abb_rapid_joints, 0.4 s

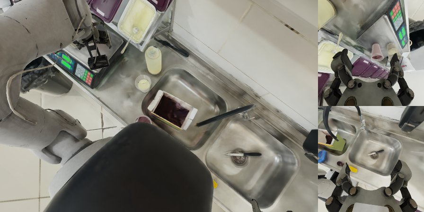R joints -125 -62 167 -130 2 -39 78, 252 -448 242, 76 31 -58, 38 -93 0, 121. L joints 89 83 -60 -120 76 -17 37, 299 450 280, 10 17 -98, -80 59 2, 109. Camera 182 22 936, 13 11 -99, 64 -77 0
T_ROB_R: MoveAbsJ [-124.9,-62.3,166.8,-129.5,2.4,-39.0,78.4], vmax, fine, tool0;
T_ROB_R: g_MoveTo 120.6;
T_ROB_L: MoveAbsJ [89.5,83.5,-59.7,-120.0,76.4,-17.3,36.6], vmax, fine, tool0;
T_ROB_L: g_MoveTo 109.2;

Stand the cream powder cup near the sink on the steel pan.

T_ROB_L: MoveAbsJ [113.0,94.6,-83.3,-121.1,73.5,-0.7,23.6], vmax, fine, tool0;
T_ROB_L: g_MoveTo 110.4;
